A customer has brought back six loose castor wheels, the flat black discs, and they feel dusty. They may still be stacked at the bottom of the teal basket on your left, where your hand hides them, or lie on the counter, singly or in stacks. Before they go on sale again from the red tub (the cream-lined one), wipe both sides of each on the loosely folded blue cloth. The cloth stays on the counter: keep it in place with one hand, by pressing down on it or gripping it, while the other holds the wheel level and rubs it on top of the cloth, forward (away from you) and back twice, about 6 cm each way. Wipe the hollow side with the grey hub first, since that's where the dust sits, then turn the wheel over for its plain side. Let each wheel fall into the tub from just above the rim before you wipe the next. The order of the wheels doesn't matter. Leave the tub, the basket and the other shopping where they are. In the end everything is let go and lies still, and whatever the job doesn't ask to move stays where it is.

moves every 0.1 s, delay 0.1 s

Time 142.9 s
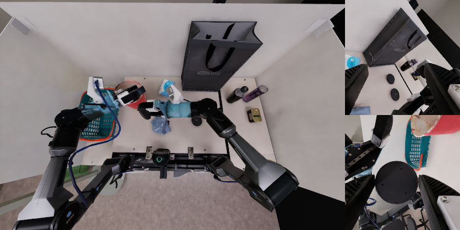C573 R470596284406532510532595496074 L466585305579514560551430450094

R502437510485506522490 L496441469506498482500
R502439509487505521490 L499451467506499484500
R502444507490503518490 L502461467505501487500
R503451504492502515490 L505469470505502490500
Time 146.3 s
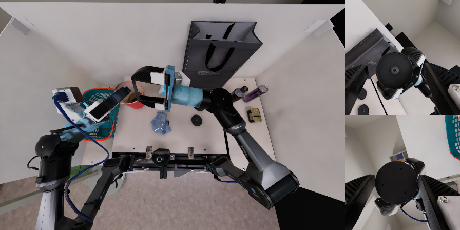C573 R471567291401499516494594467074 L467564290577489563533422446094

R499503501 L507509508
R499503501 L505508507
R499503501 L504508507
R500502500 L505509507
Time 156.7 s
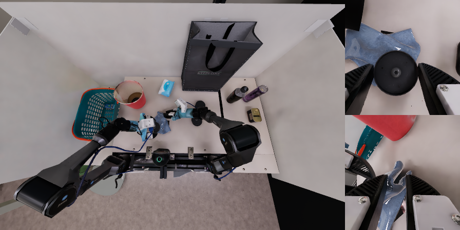C573 R487659300413547514545565561029 L468663276551585509515502401072

R502509497 L502503501
R503509497 L502502501
R503510497 L501502500
R503510497
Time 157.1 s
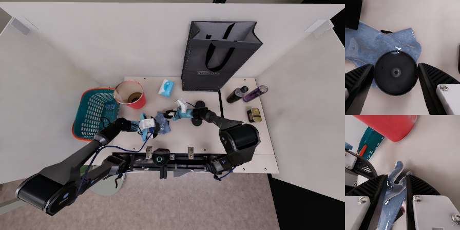C573 R487659300412545514544566562029 L468664276552585509515502401072

R503510497
R503510497
R503510497
R503510497
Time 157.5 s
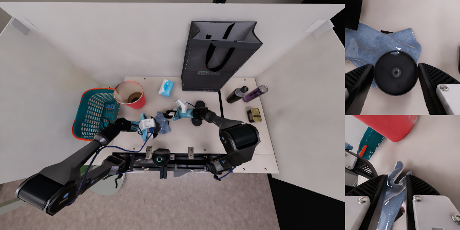C573 R487659300412545514543566562029 L469664276552585510515502401072

R503509497
R502509497
R502508497
R502507498
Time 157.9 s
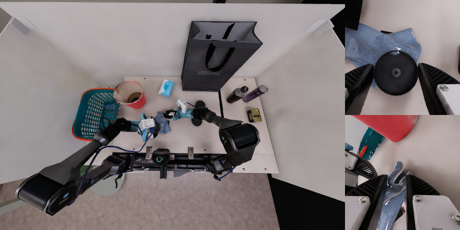C573 R487659300412545514543566561029 L469664276552585510516502401072

R502507498
R502507498
R502506498
R502506498
R502506498
R502506498
R502506498
R502506498
R502506498
R502506498
R502506498 L501499510
R502506498 L502499519
R501506498 L504498533
R500506497 L504499545
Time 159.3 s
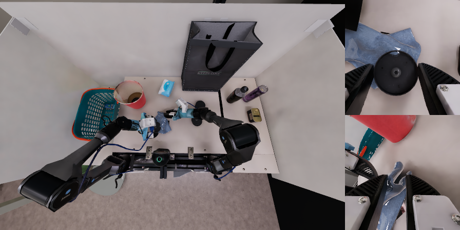C573 R488659301412545515544566561029 L470664277553585505512498401072

R499506495 L502499540503497501490
R498507493 L499498539505496502490
R497506492499498498500 L498498537505496502490
R498506492499498498500 L497499518504497501490
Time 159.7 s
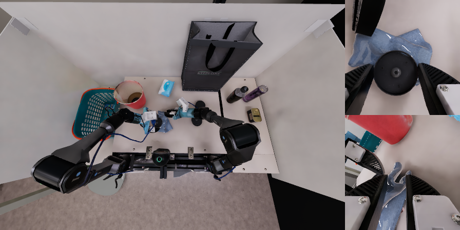C573 R489659302412545517545566560029 L472664287553585505513498401072

R498506492499498498500 L496499500503497501490
R497506492499497498500 L494499482503498501490
R497506492499497498500 L493499468
R497506492499498498500 L496498471
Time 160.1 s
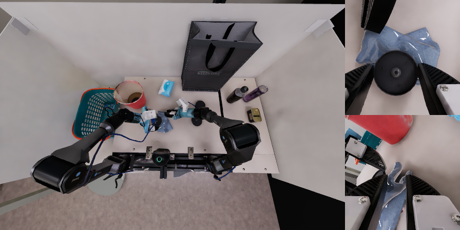C573 R488659302412545517545566560029 L469664286552585511518502402072

R498506492499498498500 L498500472
R498506492499498498500 L500500474
R497506492499498498500 L502498489
R497506493500498498500 L504496505
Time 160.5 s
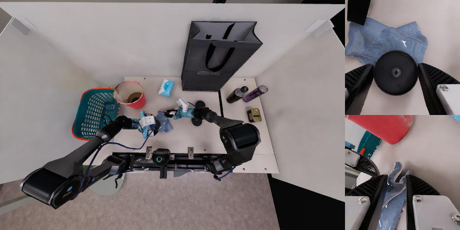C573 R488659302412545517545566560029 L468665279551585512518503402072

R497506493500498498500 L506495522
R497506492499497498500 L507495535
R497506492499497498500 L505495530
R497506492499497498500 L503495530503500500490
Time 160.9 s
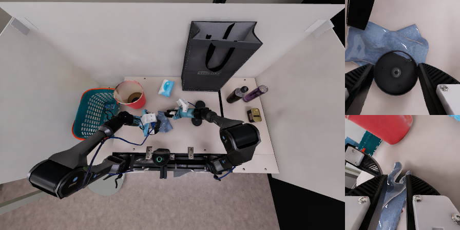C573 R488659302412545517545566560029 L471665283552585504513497401072

R498506492499497498500 L503495532505498500490
R497506492499497498500 L501495518505498500490
R497506492499497498500 L498496505506497500490
R497506492499497498500 L496496494505497500490
